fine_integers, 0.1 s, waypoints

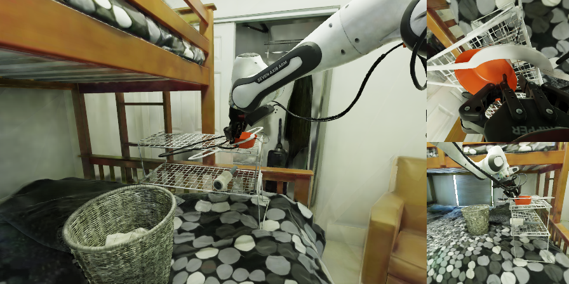R 764 14 384, 41 -18 -89, -22 93 -29, 30. Camera 82 521 556, 84 -50 -21, -51 -86 0
76353,1417,38358,-3938,26964,-3356,2952

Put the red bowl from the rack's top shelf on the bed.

76132,1387,38579,-3924,26982,-3359,2992
